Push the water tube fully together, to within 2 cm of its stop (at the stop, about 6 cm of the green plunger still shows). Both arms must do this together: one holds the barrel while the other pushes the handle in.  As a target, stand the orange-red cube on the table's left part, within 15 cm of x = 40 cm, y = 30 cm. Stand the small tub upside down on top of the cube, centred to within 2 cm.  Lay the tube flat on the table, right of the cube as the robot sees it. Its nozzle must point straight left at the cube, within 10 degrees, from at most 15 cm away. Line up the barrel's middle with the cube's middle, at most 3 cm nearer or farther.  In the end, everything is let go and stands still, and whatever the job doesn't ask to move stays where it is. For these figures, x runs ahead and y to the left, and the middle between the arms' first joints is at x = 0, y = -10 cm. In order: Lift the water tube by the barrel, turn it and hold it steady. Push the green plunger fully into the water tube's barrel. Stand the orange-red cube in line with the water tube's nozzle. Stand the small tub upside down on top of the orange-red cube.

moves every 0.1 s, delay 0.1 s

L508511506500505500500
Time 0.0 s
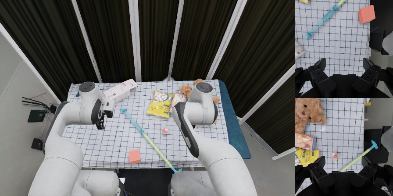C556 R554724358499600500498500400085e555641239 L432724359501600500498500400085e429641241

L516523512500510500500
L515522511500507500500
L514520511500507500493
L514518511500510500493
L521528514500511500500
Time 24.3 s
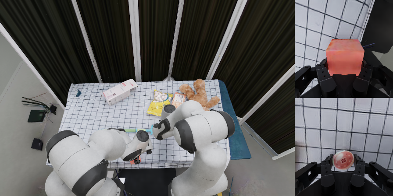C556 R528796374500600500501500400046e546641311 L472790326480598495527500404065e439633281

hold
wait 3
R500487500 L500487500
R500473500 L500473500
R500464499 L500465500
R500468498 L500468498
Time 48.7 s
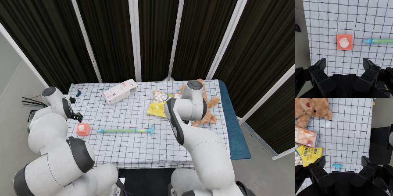C556 R548731366500600500501500400084e545637250 L375748370500600500600500501084e428633277

hold
hold
hold
hold
hold
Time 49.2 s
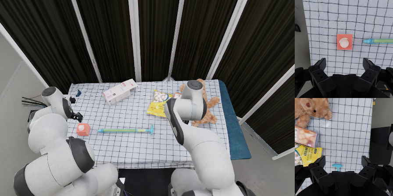C556 R548731366500600500501500400084e545637250 L375748370500600500600500501084e428633277

done
